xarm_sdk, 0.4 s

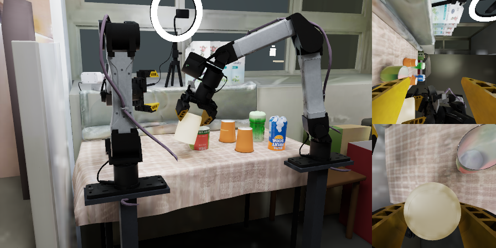R 211 54 137, 36 30 -88, 1 -95 -32, 70. L 348 142 226, 42 -91 -1, 3 0 100, 93. Camera -745 411 353, 92 -33 -22, -33 -94 0
right.set_servo_cartesian([210.7, 54.4, 136.8, -160.0, -20.2, -6.4])
right.set_gripper_position(637)
left.set_servo_cartesian([348.3, 142.0, 226.3, 90.8, 1.3, 24.8])
left.set_gripper_position(839)

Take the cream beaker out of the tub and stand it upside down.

right.set_servo_cartesian([208.1, 64.4, 127.6, -178.5, -24.0, -0.5])
right.set_gripper_position(610)
left.set_servo_cartesian([348.4, 142.0, 226.3, 90.8, 1.3, 24.8])
left.set_gripper_position(850)
